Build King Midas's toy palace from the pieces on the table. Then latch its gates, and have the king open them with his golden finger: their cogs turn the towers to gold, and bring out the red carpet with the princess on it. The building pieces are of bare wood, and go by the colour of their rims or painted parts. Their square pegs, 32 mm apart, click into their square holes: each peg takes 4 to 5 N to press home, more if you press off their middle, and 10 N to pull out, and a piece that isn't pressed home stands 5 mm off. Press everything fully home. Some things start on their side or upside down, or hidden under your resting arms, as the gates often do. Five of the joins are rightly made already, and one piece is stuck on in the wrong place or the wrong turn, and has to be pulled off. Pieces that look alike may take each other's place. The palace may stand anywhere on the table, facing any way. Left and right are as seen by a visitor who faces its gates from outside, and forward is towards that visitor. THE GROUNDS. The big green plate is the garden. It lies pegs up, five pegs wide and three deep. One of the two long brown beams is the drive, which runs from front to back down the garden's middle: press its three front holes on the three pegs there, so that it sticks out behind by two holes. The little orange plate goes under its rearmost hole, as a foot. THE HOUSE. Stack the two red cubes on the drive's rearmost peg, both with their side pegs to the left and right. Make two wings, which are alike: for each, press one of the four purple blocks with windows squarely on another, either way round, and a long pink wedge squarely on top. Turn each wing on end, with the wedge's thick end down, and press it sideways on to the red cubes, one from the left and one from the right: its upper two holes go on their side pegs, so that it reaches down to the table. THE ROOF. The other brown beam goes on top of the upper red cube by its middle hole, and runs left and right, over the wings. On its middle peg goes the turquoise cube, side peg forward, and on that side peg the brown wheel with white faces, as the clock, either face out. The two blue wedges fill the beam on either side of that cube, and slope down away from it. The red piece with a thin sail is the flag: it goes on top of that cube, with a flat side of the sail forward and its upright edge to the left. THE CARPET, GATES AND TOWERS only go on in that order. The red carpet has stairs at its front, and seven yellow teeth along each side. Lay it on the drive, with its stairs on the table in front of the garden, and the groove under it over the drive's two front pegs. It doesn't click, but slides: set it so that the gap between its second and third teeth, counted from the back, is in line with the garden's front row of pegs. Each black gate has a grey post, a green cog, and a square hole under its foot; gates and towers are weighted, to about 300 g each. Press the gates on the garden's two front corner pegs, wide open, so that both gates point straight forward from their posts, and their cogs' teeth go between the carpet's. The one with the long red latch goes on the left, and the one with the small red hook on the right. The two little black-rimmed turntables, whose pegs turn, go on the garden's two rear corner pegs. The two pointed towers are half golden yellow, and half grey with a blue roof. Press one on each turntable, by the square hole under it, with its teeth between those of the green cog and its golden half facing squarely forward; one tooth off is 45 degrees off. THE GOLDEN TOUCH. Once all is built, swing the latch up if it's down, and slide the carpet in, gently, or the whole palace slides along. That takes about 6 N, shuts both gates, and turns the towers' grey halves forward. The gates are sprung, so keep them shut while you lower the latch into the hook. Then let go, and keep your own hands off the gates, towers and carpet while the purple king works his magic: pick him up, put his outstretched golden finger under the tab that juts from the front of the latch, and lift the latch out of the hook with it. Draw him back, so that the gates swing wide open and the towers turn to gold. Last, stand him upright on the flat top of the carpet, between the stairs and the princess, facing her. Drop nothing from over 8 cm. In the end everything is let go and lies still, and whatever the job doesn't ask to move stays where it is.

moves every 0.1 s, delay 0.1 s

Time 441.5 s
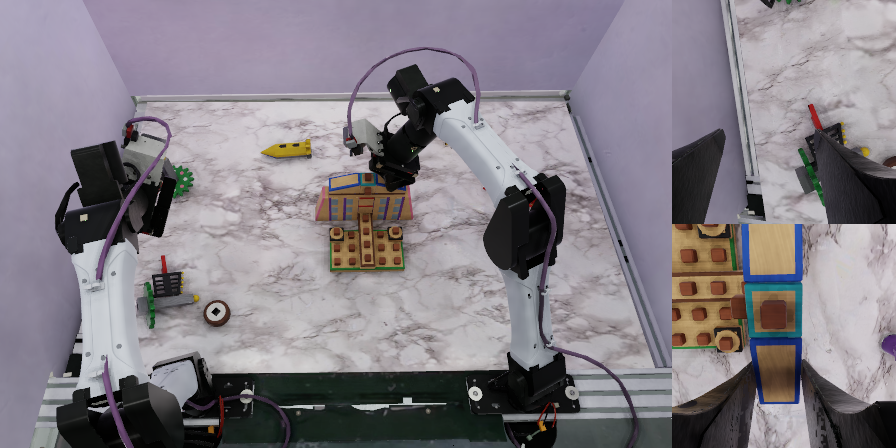C560 R528708396452588498498501600031 L415686366482570569593534490065

R500494500500500500490
R500494500
R500494500
R500497500
R500500500
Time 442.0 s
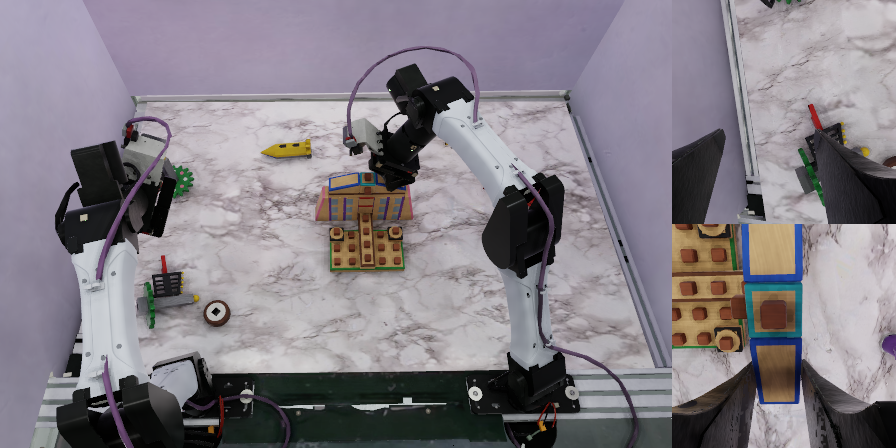C560 R528708396453588498498501600031 L415686366482570569593534490065

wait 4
R500501500
R500502500
R504511497498500497490
R508520494495500494490
R511528491492500492490
R515537488490500489490
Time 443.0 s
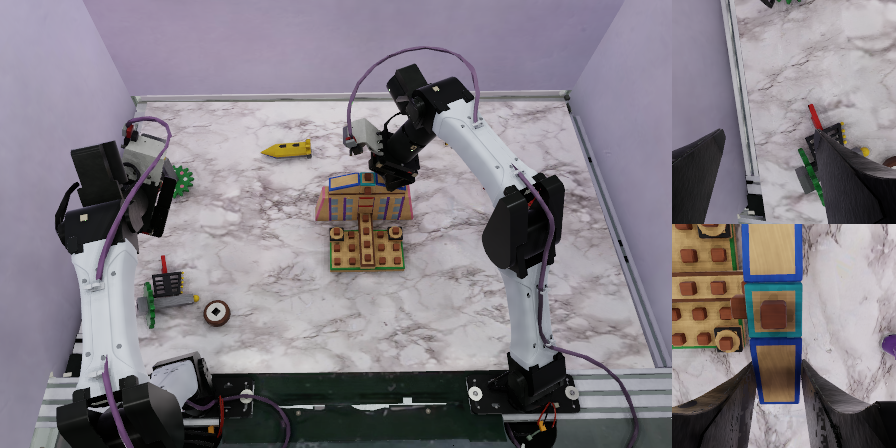C560 R528708396453588498498501600031 L415686366482570569593534490065

R518544485488500487490
R521551483485500485490
R520550484486500485490
R519549484486500486490
R519549484486500486490
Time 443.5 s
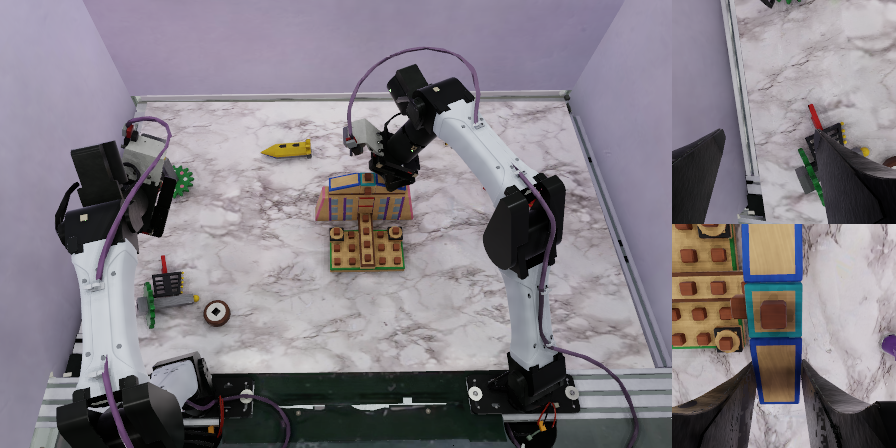C560 R528708396452588498498501600031 L415686366482570569593534490065

R519549484486500486490
R514538488489500489490
R510526493493500492490
R505515497496500496490
R501505501499500499490
R500499501500500499490
R500494501
R500494501
R500495501
R501498500
R501501500
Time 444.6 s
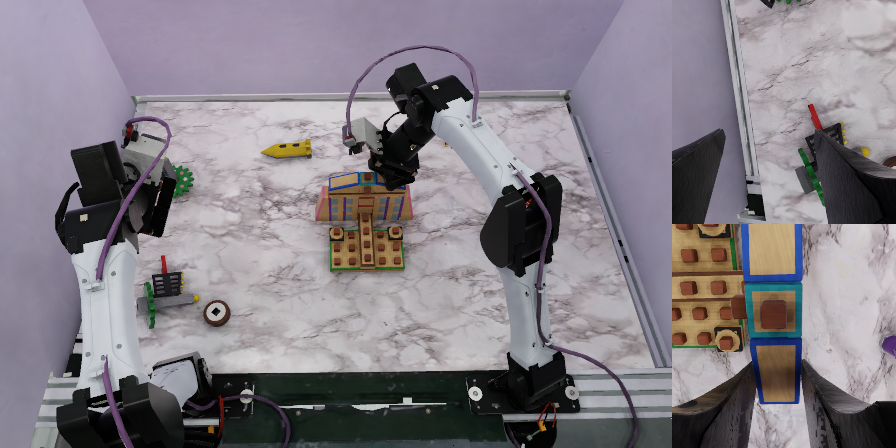C560 R528708396453588497498502600031 L415686366482570569593534490065

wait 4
R501501500501500500518
R501500500501500500518
R501501500501500500518
R500496501
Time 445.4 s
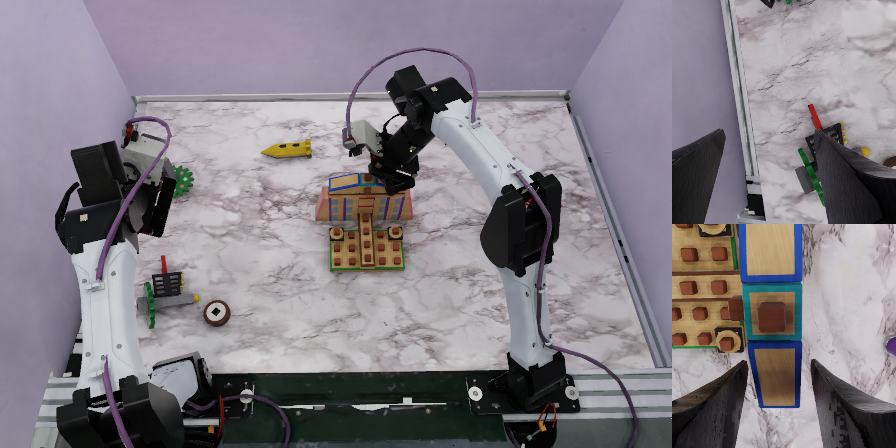C560 R528709395453588496498503600047 L415686366482570569593534490065

R500494501
R501493500
R501493500
R501485500
